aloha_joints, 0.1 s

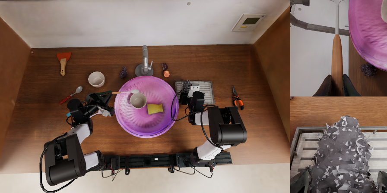R joints 0 104 24 47 2 1, 389 -259 35, 83 -4 -55, -5 -100 -1, 71. L joints 14 83 20 49 59 92, 336 188 166, 70 -70 -14, -24 -5 -97, 12. Camera 28 25 915, 36 -2 -93, -3 -100 1
[0.251, 1.446, 0.354, 0.849, 1.033, 1.612, 0.12, -0.008, 1.814, 0.418, 0.815, 0.028, 0.015, 0.75]

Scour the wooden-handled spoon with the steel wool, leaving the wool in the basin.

[0.251, 1.446, 0.354, 0.849, 1.033, 1.612, 0.00, -0.008, 1.817, 0.413, 0.816, 0.028, 0.015, 0.70]
